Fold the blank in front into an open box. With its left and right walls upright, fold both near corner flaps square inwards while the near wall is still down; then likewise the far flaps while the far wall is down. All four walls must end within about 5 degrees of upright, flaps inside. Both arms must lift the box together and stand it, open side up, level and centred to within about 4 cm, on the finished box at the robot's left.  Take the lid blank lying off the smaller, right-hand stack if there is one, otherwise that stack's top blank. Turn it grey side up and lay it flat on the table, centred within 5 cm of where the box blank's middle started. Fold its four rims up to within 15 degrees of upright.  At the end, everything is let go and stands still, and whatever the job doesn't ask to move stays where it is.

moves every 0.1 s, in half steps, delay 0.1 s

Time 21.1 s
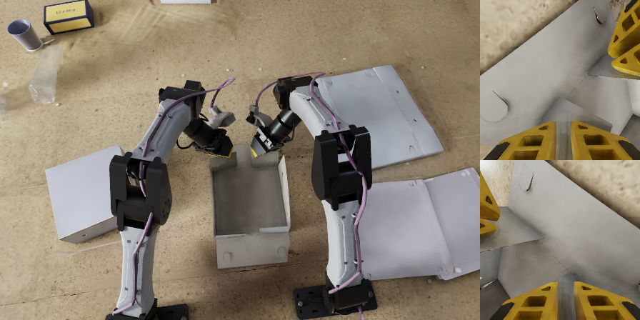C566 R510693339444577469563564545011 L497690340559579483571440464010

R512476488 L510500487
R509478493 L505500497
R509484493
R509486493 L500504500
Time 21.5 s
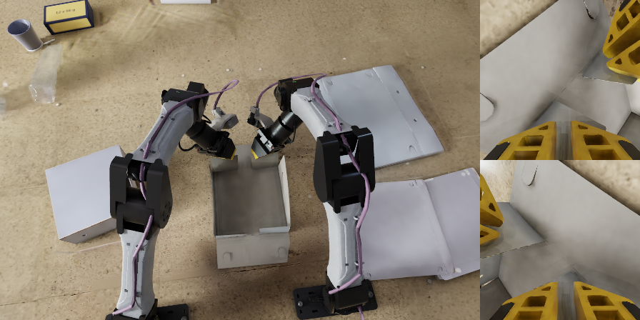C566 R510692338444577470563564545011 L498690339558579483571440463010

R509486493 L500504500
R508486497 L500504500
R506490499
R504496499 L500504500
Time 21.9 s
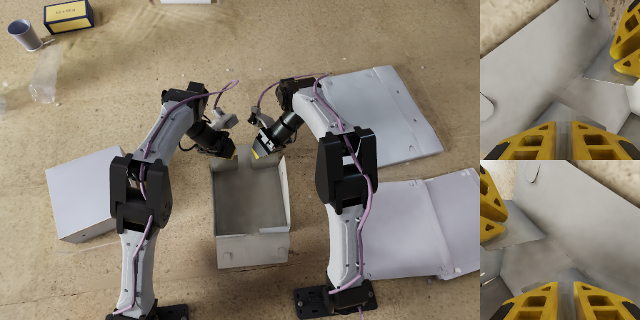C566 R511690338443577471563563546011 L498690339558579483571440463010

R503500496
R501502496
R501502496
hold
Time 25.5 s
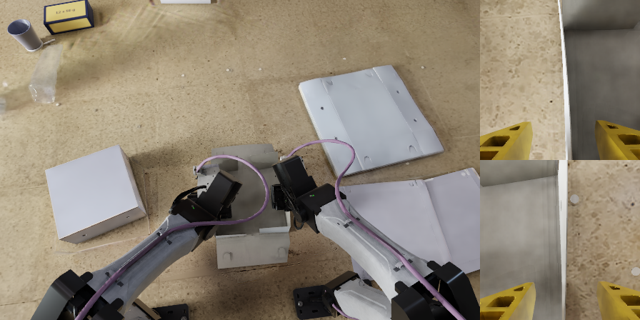C566 R530692311494591542600503509045 L483690311495587550600501507045

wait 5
R500498502500498500460 L500500500498500500460
R500498502500498500460 L500500500498500500460
R500500502500498500475 L500500500498500500475
L502502500
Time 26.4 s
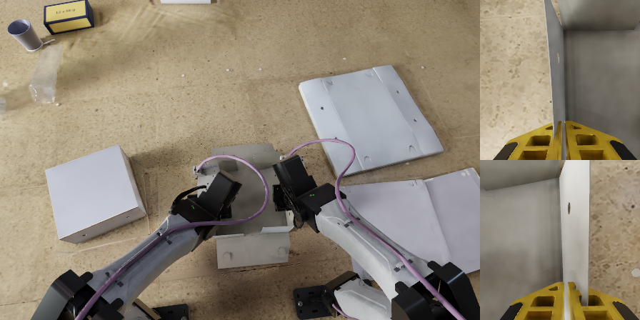C566 R530692311492591542599504510001 L484690311496587550600500508001

R504502501 L500500500
R506502501 L498500502
R506490501512504500500 L498488502512498504500
R504478501524504499500 L500474502526498504500
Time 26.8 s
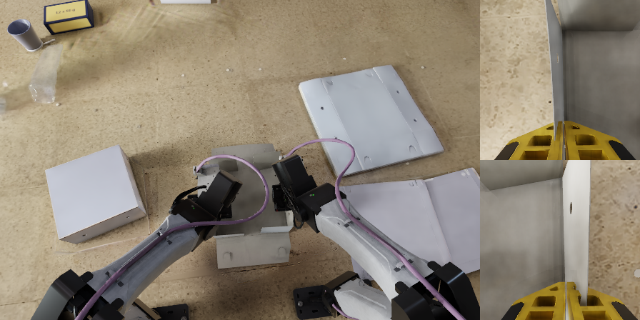C566 R530691311492590542599504510001 L484690311496587550600500508001

R516448498555514500500 L490434503560486506500
R528424500581522497500 L481400505592476507500
R519446482568512501500 L490426484572488506500
R508474471544502504500 L498464469544500504500
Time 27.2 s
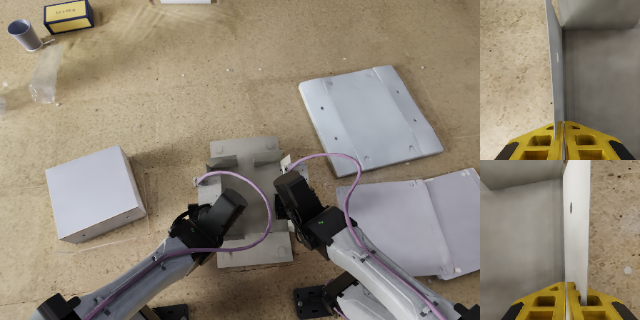C566 R530683308491575566599503511001 L484682307492569572600502508001

R506496483520502501500 L499484478520502501500
R505504493510502499500 L497494490510502499500
R506504503506502497500 L498492500
R508506503506502497500 L498492500
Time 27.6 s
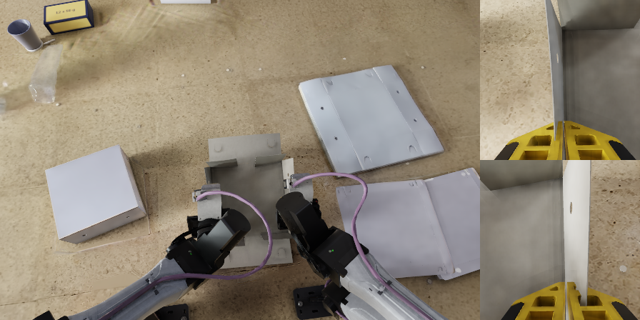C566 R530682305489570571599504512001 L484681305492564577600502508001

R508506503506502497500 L498492500
R508506503506502497500 L498492500
R506502503505502497500 L498492500
R506500503 L498494502
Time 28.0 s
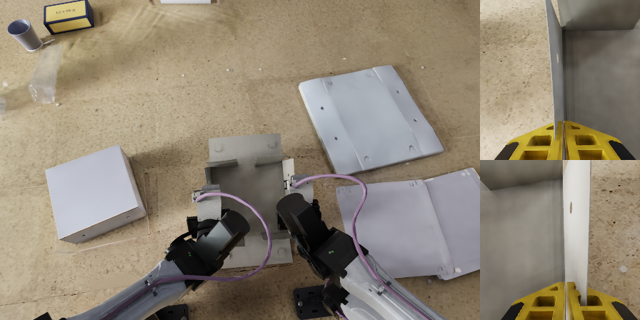C566 R530683305489569572599504511001 L484680304493562578600501508001

R504500503 L496496501
R504500503
hold
hold
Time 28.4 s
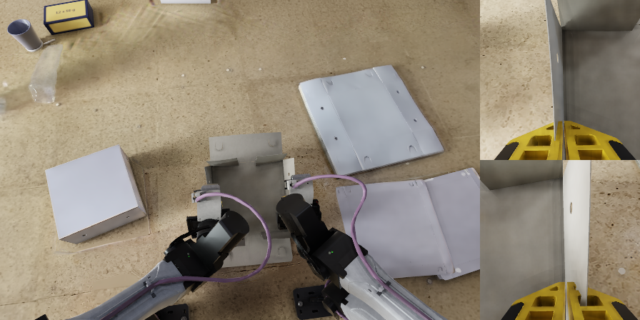C566 R530682306490568573599503511001 L484679305494561579600501507001

L498502498
L498502498
L496502497
L496502499
L496502497
L498502498
L498502498
L496502497
L496502499
L496502499
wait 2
R514504486484520496500 L509504505483526504500
R526506473470538496500 L520506513467550505500
R528498459454568498500 L530502528449584507500
R531494448441590500500 L541500538436610507500
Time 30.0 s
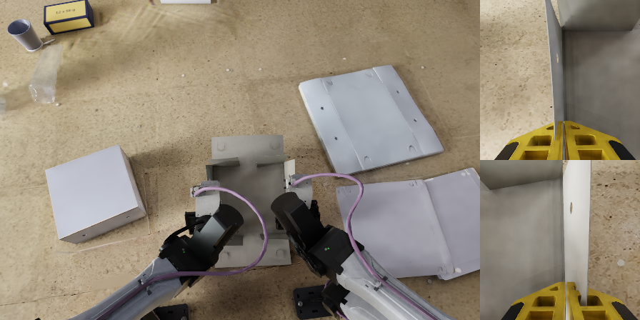C566 R530682304497575566600503501001 L484679308502570572600500497001

R515496448438596508500 L532508547434612513500
R502500446442594514500 L526520548435606517500
R492502442442592522500 L522524533434600523500
R484498441442590526500 L515524520431596529500
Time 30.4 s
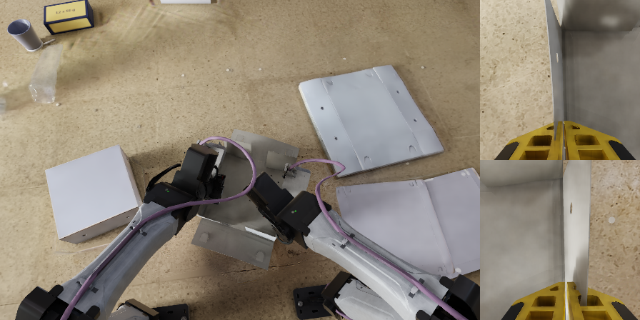C566 R526681302514591540592502461001 L486678323519587546591502459001

R477496448445588533500 L521522511429592534500
R472496458446586537500 L522522503426588538500
R476508472459572537500 L529530506438572536500
R480516487469556532500 L533536509451556530500
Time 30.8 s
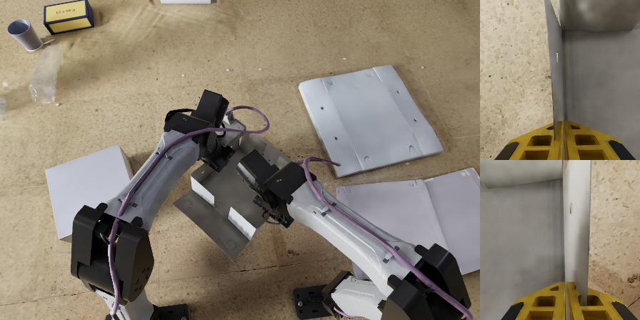C566 R521681300506599514570506429001 L492679336515597518569503428001

R499522494496542501500 L540530532496536497500
R510522503522530473500 L550518561535520465500
R506530501541530453500 L539506554557516437500
R504532503556532443500 L538478560576516420500
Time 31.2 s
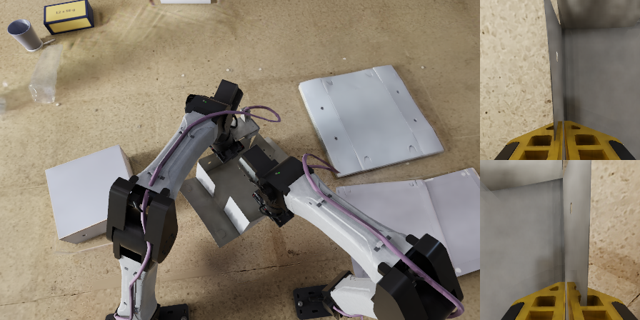C566 R521684300510599514561505421001 L496685338517597516558503419001

R494536487539516455500 L508504517547506440500
R490538472515502468500 L483526473515500466500
R501524478503502480500 L493512481503500480500
R510512485500504488500 L504504488498502486500
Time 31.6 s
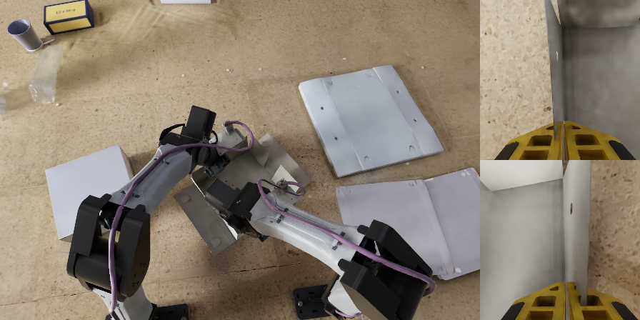C566 R516691297530591529562504422001 L492690335535588531560504420001

R516502490499506492500 L511502495497504490500
R516500490499506492500 L511502495497504490500
R516500490499506492500 L511500495497504490500
R518500490499506492500 L511500495497504490500
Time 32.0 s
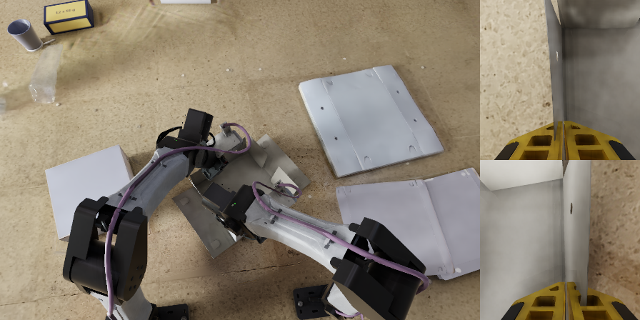C566 R516691297530591529562504422001 L491690335536588531560504420001

R516500490499506494500 L511500495497504490500
R515500492499506494500 L511500495497502492500
R515500494499506494500 L508500497499502494500
R511502495 L506500499
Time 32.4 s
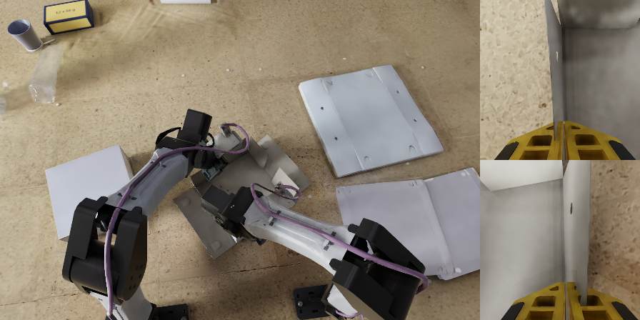C566 R517691295532590529562503421001 L492690334539587530559501420001

R508502497 L504500501
R506500499
R506500499
R504500499
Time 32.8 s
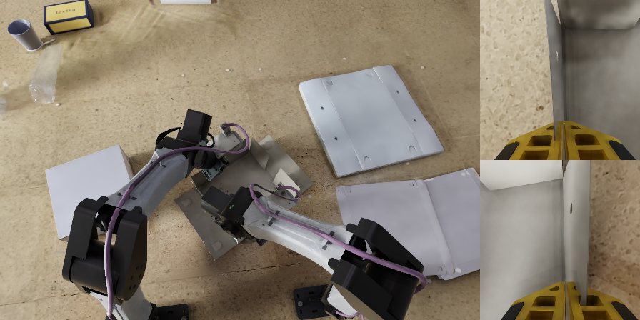C566 R517691295534590529562502421001 L493690334540587530559500419001

hold
hold
hold
R502502498498502502540 L498502500500500502540
R502502498498502502540 L498502500500500502540
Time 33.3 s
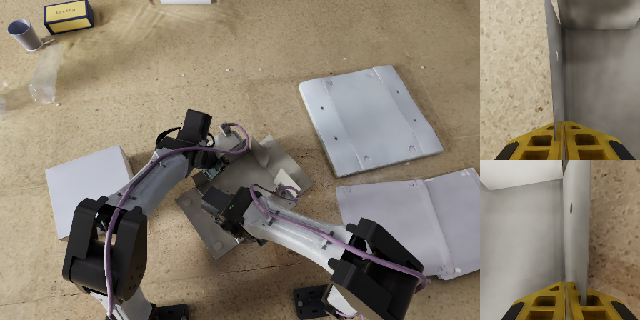C566 R518691296535589529560502420014 L493690333540587528559499419015

R496502497498498502540 L499500504502500500540
R484502496497494506521 L502496512504498499521
R482502496497494506514 L502494512504498499513
R484502498497494506500 L502494512
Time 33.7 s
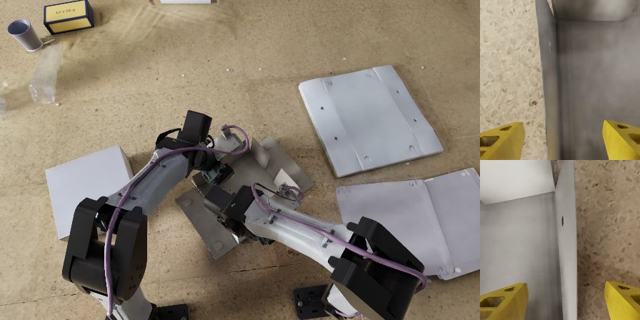C566 R520691296537588529558502419058 L492691332540588527558499419058

R484502498497496506500 L502494512
R486502498497496506500 L502494512
R486502498497496506500 L501496510
R488500498497498506500 L501496508
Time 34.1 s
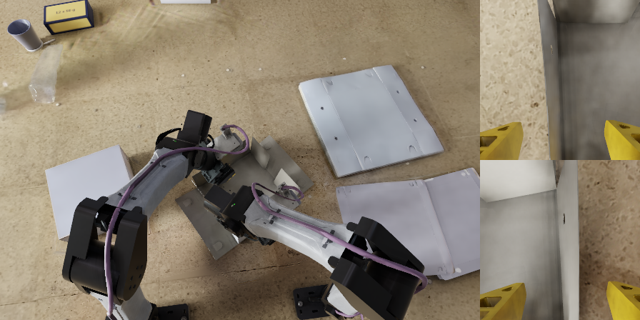C566 R519691296536589528560502420060 L493690333540587528558499419059

R492498499 L501496506
R498474502 L501474506
R501452504 L503452506
R516422502495492495500 L499432490494492501500
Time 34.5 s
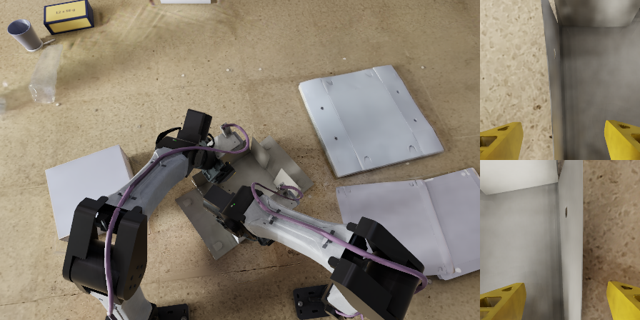C566 R518690296534590527560501420060 L493688335540587529558500419059

R535402499489484488500 L495424467483486504500
R513418538494438503500 L489432450473452492500
R485442581499396520500 L489432446471418478500
R481464596500372532500 L482446429466400471500
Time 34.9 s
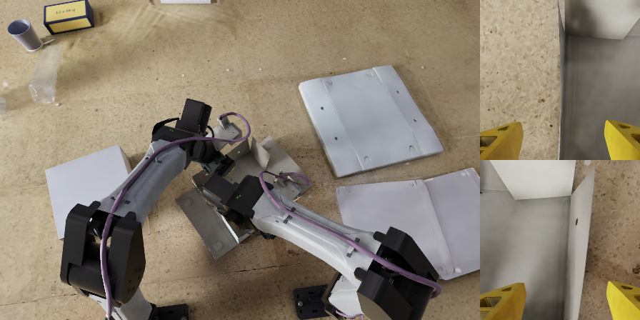C566 R518678300524592531576502435060 L492680334537588529572492431059

R479478594501362538500 L480466408460394470500
R489488579499364538500 L480484398455398472500
R493490568496366540500 L478490394453400473500
R493486564500370542500 L476492394453400473500
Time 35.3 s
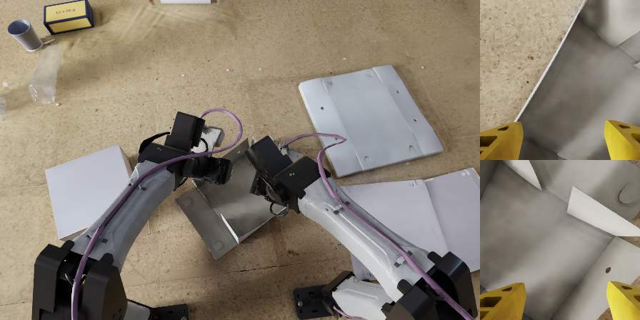C566 R521676312489595529597517483060 L487676322535589530593471477059

R492484557500372544500 L476492394453398473500
R494478560500376546500 L475492391451398475500
R498474556499380548500 L475494391451398475500
R511480552495394550500 L474502399462414470500
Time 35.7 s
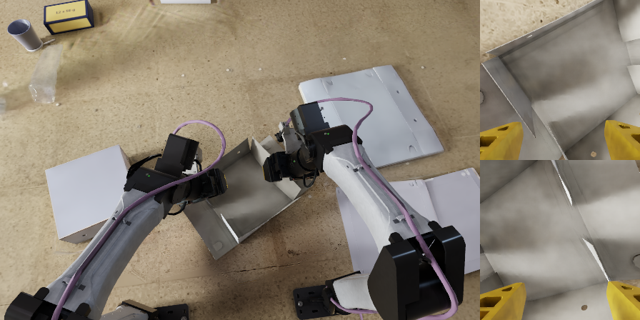C566 R524676321463592511591533526060 L483675311533590528589460523059

R520490547491408553500 L475510406472432466500
R537526556485448552500 L469526429510478459500
R548554563481482552500 L472532458545516454500
R543584556489502533500 L468562483543514470500
